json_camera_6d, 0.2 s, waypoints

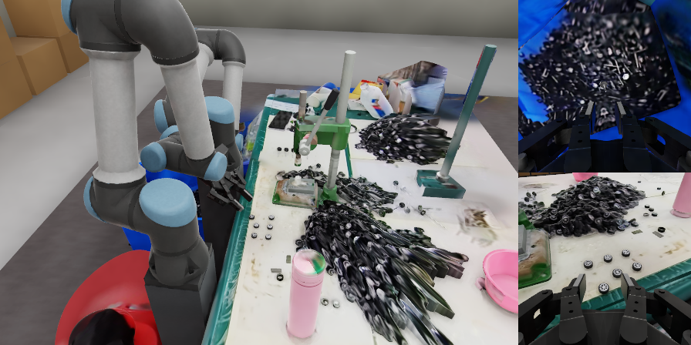R -48 84 1058, 74 67 -5, -51 51 -70, 42. L -239 8 1702, 0 80 60, 90 27 -35, 25. Camera 751, 0 -81 -59
{"right": {"position": [-0.048, 0.084, 1.058], "rotation": [0.439, -0.543, -0.716, -0.507, 0.508, -0.696], "gripper": 0.042}, "left": {"position": [-0.239, 0.008, 1.702], "rotation": [0.442, -0.535, 0.720, 0.897, 0.265, -0.353], "gripper": 0.025}}

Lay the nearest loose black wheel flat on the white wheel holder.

{"right": {"position": [-0.049, 0.086, 1.059], "rotation": [0.437, -0.541, -0.718, -0.508, 0.511, -0.694], "gripper": 0.042}, "left": {"position": [-0.241, 0.011, 1.701], "rotation": [0.442, -0.531, 0.723, 0.897, 0.264, -0.354], "gripper": 0.042}}
